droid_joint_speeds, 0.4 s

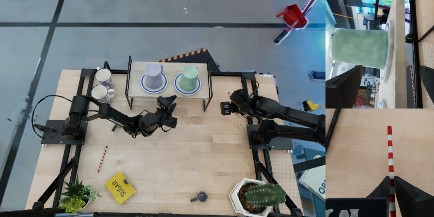R joints -33 49 23 -39 22 42, 158 -337 77, 54 11 -83, 19 -98 -1, 5. L joints 0 118 57 56 -51 79, 130 -30 160, 77 -63 -6, -12 -5 -99, 63. Camera -289 16 1026, 40 1 -92, 2 -100 0

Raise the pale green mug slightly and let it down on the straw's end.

[0.30, 0.32, 1.09, -0.73, -0.19, 0.29, 1.00, 0.49, -0.76, 0.42, -1.70, 1.28, -1.25, 0.00]
